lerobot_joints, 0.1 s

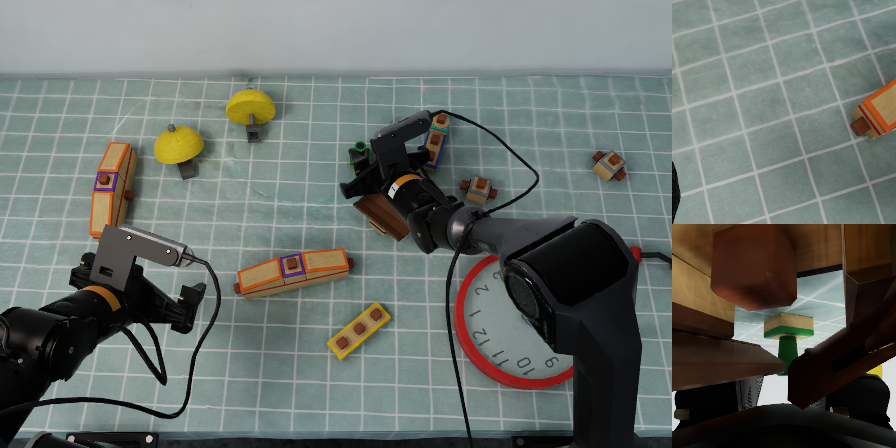R joints 28 124 -61 4 -29 -3, 473 -44 41, 77 40 -50, -46 89 0, 32. L joints -18 53 -30 -8 36 8, 224 220 150, 54 -20 -82, -34 -94 0, 98. Camera -7 -3 852, 40 0 -92, 1 -100 0
{"right_j1.pos": 28.4, "right_j2.pos": 124.1, "right_j3.pos": -61.3, "right_j4.pos": 4.2, "right_j5.pos": -29.3, "right_j6.pos": -3.3, "right_grip.pos": 32, "left_j1.pos": -17.8, "left_j2.pos": 52.5, "left_j3.pos": -29.6, "left_j4.pos": -8.0, "left_j5.pos": 35.6, "left_j6.pos": 7.6, "left_grip.pos": 99}

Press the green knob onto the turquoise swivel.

{"right_j1.pos": 28.3, "right_j2.pos": 125.6, "right_j3.pos": -63.3, "right_j4.pos": 3.9, "right_j5.pos": -27.9, "right_j6.pos": -3.0, "right_grip.pos": 32, "left_j1.pos": -17.8, "left_j2.pos": 52.5, "left_j3.pos": -29.6, "left_j4.pos": -8.0, "left_j5.pos": 35.6, "left_j6.pos": 7.6, "left_grip.pos": 100}
